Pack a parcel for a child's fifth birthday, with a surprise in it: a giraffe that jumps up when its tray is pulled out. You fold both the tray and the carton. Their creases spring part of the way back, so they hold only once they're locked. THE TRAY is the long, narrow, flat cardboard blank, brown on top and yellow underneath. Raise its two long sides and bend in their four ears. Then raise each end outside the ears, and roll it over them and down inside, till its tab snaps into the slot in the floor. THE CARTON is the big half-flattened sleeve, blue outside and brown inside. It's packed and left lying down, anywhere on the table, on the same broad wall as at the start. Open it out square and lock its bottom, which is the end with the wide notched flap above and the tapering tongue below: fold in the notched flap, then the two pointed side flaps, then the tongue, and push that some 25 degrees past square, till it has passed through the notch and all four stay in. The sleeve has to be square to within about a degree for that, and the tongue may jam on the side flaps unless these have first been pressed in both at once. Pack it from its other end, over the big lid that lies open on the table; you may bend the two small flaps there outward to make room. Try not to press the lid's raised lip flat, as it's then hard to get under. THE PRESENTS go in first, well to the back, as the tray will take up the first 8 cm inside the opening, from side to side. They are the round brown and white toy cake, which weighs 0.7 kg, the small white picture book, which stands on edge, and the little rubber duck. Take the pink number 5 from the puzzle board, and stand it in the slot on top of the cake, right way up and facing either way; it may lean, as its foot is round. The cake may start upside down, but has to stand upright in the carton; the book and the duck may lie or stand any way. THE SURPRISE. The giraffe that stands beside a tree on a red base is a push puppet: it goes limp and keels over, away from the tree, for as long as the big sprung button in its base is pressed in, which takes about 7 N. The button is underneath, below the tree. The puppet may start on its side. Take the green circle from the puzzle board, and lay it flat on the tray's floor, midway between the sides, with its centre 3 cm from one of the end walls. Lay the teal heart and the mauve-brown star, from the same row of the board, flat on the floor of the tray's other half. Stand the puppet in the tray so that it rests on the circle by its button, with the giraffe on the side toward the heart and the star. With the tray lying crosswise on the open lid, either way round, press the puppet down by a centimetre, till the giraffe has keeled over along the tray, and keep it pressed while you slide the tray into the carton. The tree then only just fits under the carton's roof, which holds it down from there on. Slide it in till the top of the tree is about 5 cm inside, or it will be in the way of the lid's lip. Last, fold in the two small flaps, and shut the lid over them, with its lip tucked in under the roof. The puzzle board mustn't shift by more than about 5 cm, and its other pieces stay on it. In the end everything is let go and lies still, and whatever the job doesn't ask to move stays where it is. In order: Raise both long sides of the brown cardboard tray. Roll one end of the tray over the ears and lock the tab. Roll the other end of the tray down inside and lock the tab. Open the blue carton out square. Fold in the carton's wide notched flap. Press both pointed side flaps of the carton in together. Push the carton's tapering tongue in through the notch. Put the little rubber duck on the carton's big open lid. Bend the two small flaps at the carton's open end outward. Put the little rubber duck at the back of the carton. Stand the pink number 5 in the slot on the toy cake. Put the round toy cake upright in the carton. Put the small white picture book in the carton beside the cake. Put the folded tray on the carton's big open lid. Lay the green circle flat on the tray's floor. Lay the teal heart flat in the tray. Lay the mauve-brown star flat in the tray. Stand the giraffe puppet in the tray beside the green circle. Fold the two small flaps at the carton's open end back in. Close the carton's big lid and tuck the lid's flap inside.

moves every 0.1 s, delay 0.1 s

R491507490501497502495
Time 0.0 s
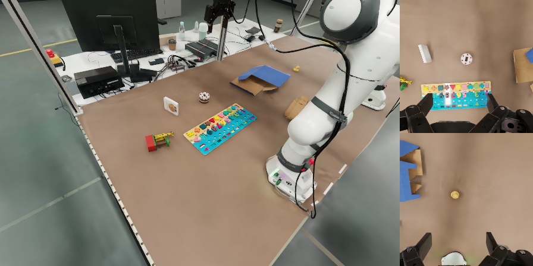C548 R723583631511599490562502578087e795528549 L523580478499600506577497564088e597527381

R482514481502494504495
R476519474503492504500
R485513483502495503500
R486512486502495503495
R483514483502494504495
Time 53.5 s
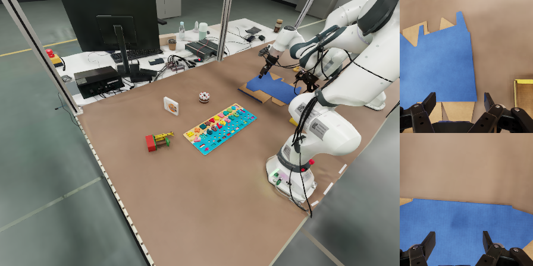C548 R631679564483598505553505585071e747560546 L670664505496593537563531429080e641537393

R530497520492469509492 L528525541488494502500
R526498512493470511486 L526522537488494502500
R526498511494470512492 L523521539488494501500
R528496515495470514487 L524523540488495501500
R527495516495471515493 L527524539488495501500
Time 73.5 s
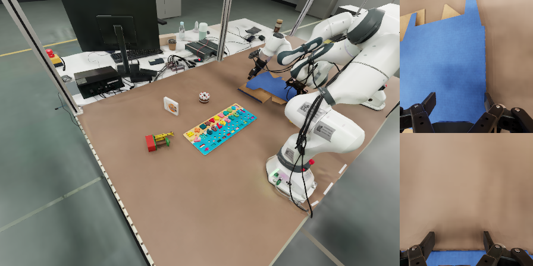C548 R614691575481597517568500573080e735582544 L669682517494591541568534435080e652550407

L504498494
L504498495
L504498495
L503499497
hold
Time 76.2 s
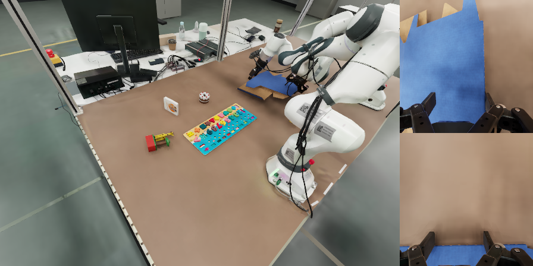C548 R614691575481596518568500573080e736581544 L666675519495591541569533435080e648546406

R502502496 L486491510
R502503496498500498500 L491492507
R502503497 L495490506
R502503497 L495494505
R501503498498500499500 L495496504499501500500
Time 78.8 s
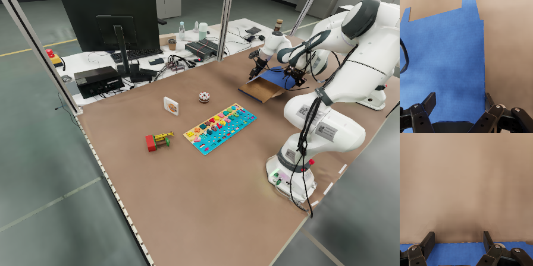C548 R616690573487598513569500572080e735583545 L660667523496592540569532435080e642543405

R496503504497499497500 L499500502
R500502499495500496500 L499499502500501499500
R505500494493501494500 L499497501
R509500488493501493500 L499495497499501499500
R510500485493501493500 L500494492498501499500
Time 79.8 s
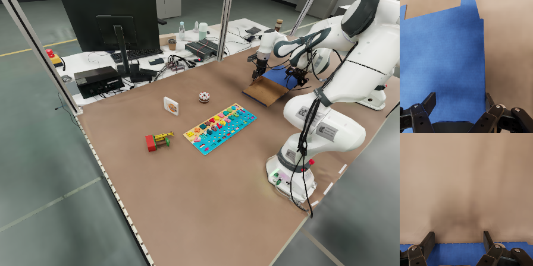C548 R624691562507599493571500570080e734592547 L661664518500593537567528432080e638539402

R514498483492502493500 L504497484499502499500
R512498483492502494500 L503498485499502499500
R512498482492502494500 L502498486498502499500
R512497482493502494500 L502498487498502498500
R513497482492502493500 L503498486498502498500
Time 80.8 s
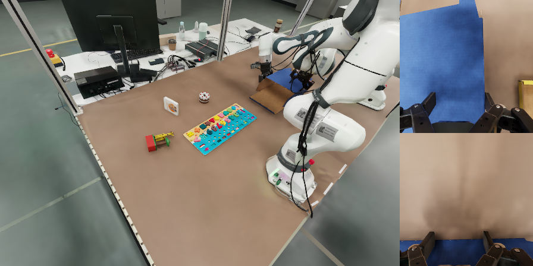C548 R637691544527591470575499566080e733596548 L665663505505594533564522426080e632534396

R506498492496502498500 L501499493
R504498495497501499500 L501499495
R503498496497501499500 L501500495500501499500
R501497497 L501501496
R500497500 L500503498
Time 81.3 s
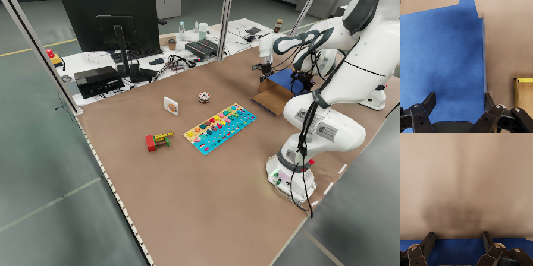C548 R640690540530589465576500565080e733594548 L666663503507594532563521425080e632533395

R499498502 L499503500
R499498502 L499504500
R498498502 L499505500
R498498502 L500505499
R498498502 L500505499
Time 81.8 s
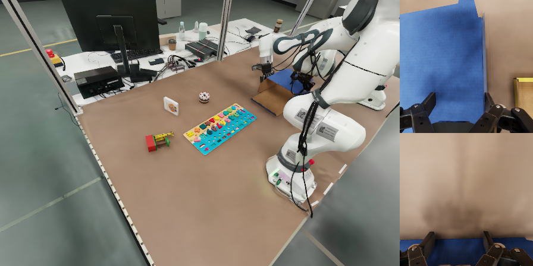C548 R640690540530589465576500565080e734594548 L666663503507594533563521425080e632533395

R499499501 L500505498
R499499501 L500505498
R499499502 L500505498
R499499502 L500505498
R499499502 L500505498
L500505498
L500505498
L500505498
L500505498
L500505498
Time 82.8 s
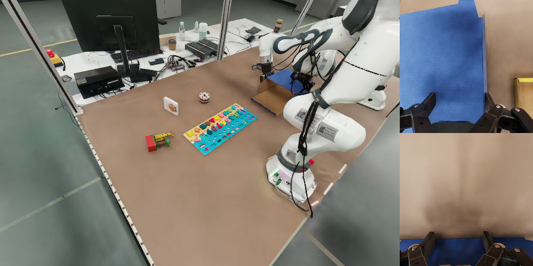C548 R640690541529589465576500564080e734592549 L666663503507594533563521425080e632533395

L500505498
L500505498
R502491507 L500505498
R504481513 L500505498
R512475526503500501500 L500505498
R519478533505500503500 L500505498
R526482538507500506500 L500505498
R528481540507500507500 L500505498
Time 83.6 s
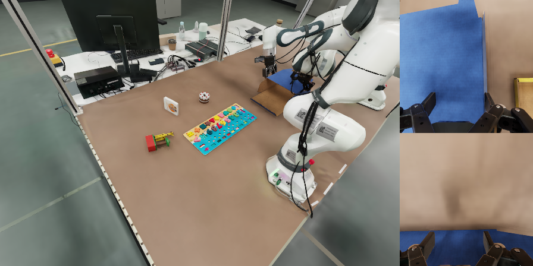C548 R644680552526591469577500564080e738580552 L666663503507594533563521425080e632533395

R525472533504495510493 L500505498
R519465524501490513493 L500505498
R511454510496485517483 L500505498
R508448503493480520488 L500505498
R512451499493479522479 L500505498
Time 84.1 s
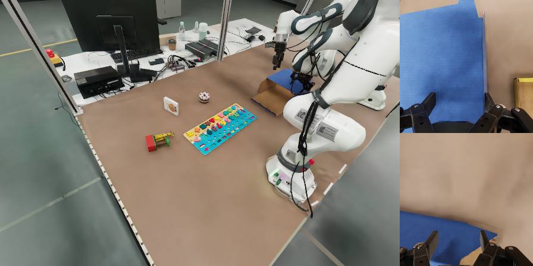C548 R652661565509596472562516577065e755553555 L666663503507594533563521425080e632533395

R519459498495480522488 L500505498
R534475495496480522477 L500505498
R543485493497480523487 L500505498
R554496494498480524476 L500505498
R556500493500482523485 L500505498
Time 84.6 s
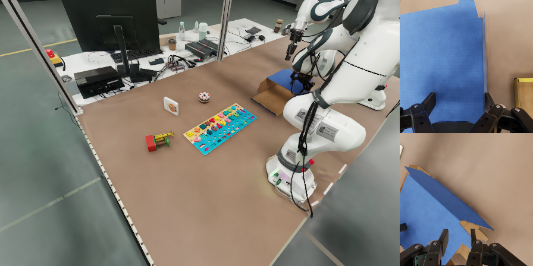C548 R669644564481590461511541590036e780533549 L666663503507594533563521425080e632533395

R536501494500489514488 L500505498
R535501495501490515483 L500505498
R519501497501492511488 L500505498
R539502498501491515488 L500505498
R526499497502492510495 L500505498
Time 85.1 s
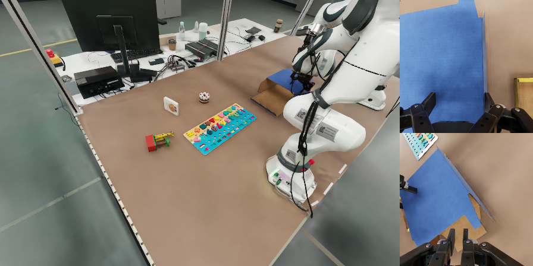C548 R687645562467584457481539590012e795526539 L666663503507594533563521425080e632533395

R532506495502490516487 L500505498
R533512496504485520487 L500505498
R529512497502490516490 L500505498
R520520499503492515500 L500505498
R503515498504493511500 L500505498
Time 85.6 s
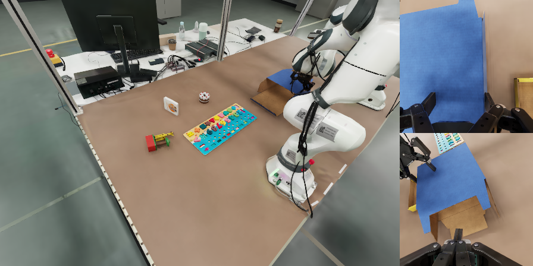C548 R700648560455576453457528586000e801524533 L666663503507594533563521425080e632533395

R510530499503492515500 L500505498
R508520502503493511500 L500505498
R504523501502495511500 L500505498
R501525500505494511500 L500505498
R501530499505494514500 L500505498
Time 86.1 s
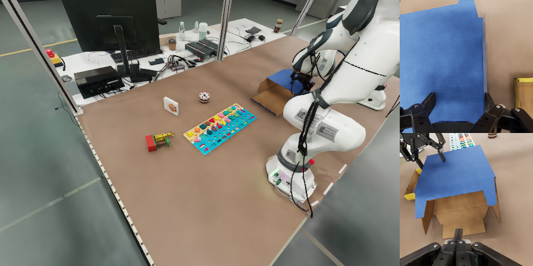C548 R702660560445566450440510579000e796526541 L666663503507594533563521425080e632533395

R504533501504494513500 L500505498
R502518502502497508500 L500505498
R499505502 L500505498
R499496500 L500505498
R501499498 L500505498
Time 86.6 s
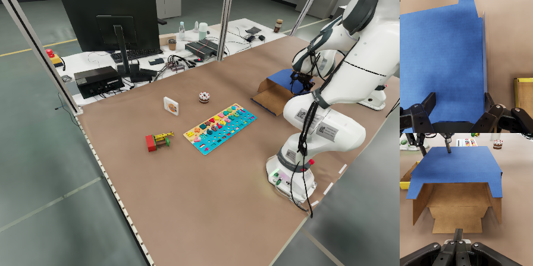C548 R702668560439561449435499576000e790529550 L666663503507594533563521425080e632533395

R503502500 L500505498
R502502500 L500505498
R502501501 L500505498
R502501501 L500505498
R502501500 L500505498
R502501500 L500505498
R502501500 L500505498
R502501500 L500505498
R502501500 L500505498
L500505498
L500505498
L500505498
L500505498
L500505498
L501505497
L502505495
L502505495
L502505495
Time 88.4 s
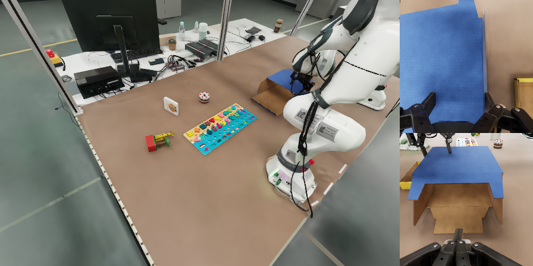C548 R703669560439561449436500577000e791528548 L666663503508594533563521425080e632533395

L502505495
L502505496
L501505496
L501505496
L501505496
L501505496
L501505496
L501505496
L501505496
L501505496
L501505496
R491492491 L501505495
R482483482 L502505495
R478479477 L502505494
R481480479 L502505494
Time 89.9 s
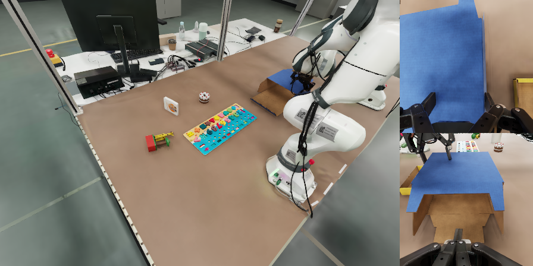C548 R697663554440561449435499576000e792527544 L667663503508594533563521425080e632533395

R482482481 L501505495
R482482482 L500505496
R481487482 L500505496
R482494483 L500505496
R484505487 L500505496
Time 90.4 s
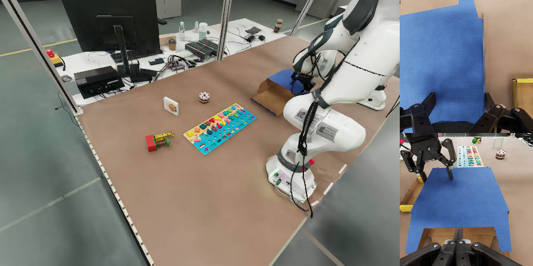C548 R689656545439561449435499576000e794526538 L667663503508594533563521425080e632533395

R487512491 L500505496
R489517494 L500505496
R489516494 L500505496
R488515492 L500505496
R487514490 L500505496
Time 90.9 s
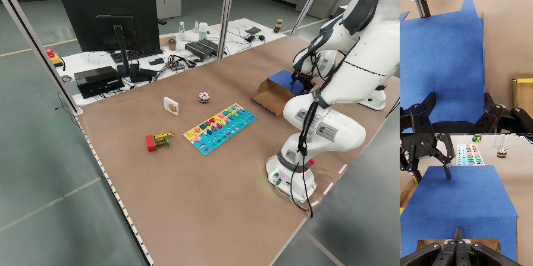C548 R684661540439561449436500577000e788528541 L667663503508594533563521425080e632533395

R487511490 L500505496
R485508488 L500505496
R500505501 L500505496
R516503513 L500505496
R518500515 L500505496
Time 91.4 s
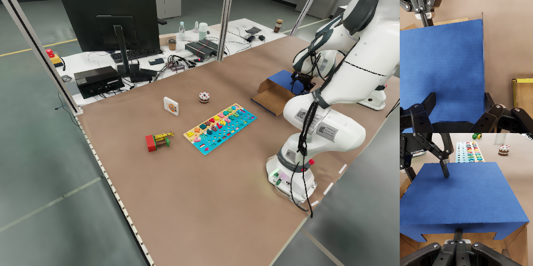C548 R683666539440562450436500577000e784530544 L667663503508594533563521425080e632533395

R521500509 L500505496
R523503502 L500505496
R530504491 L500505496
R527502480 L500505496
R523503471 L500505496
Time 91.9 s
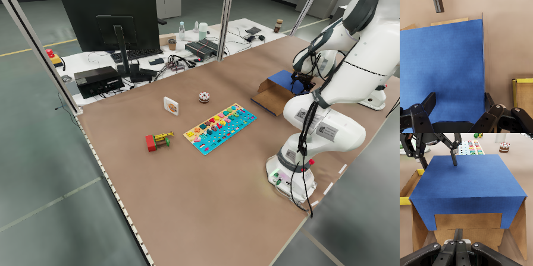C548 R695667539439561449436500577000e789527541 L667663503508594533563521425080e632533395

R522504471 L500505496
R523504475 L500505496
R524504473 L500505496
R514502483 L500505496
R512504483 L500505496
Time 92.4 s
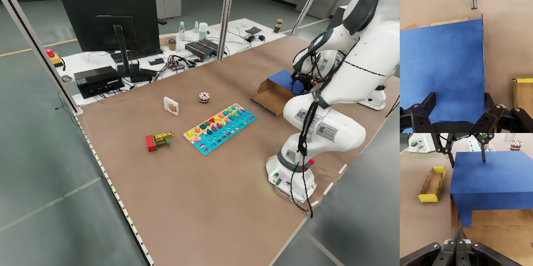C548 R706670526440562449436500576000e794525534 L667663503508594533563521425080e632533395

R515509480 L500505496
R518511477 L500505496
R507512488 L500505496
R497513498 L500505496
R497520498 L500505496
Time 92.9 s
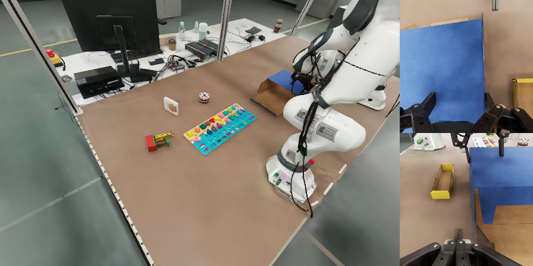C548 R712674519440562449436500576000e794525533 L667663503508594533563521425080e632533395

R498520498499499497500 L500505496
R497510499 L500505496
R498503499 L500505496
L500505496
L500505496
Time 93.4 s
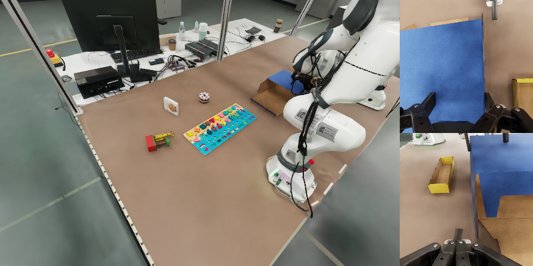C548 R711680518442563449435502576000e786528538 L667663503508594533563521425080e632533395

L500505496
L500505496
L500505496
L500505496
L500505496
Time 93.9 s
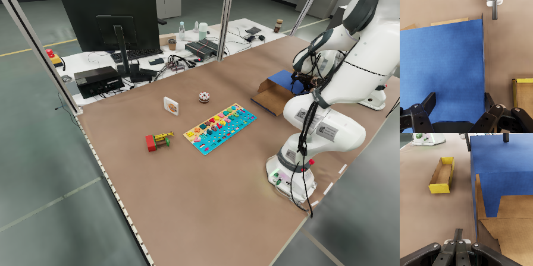C548 R711680518442563448435502576000e786528539 L667663503508594533563521425080e632533395

L500505496
L500505496
L500505496
L500505496
L500505496
L500505496
L500505496
L500505496
L500505496
L500505496
R500502499493507495500 L500505496
R500504499486515490500 L500505496
R500507500484517488500 L500505496
R499507501485517488500 L500505496
R494504508490511492500 L500505496
R490503514495506496500 L500505496
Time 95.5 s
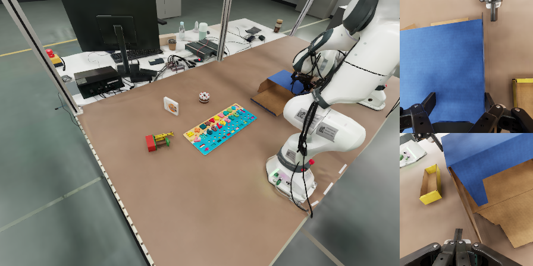C548 R711682519440561449460532586000e783530541 L667663503508594533563521425080e632533395

R486502521498502498500 L500505496
R483503522 L500505496
R478501518 L500505496
R475501514 L500505496
R473502506 L500505496
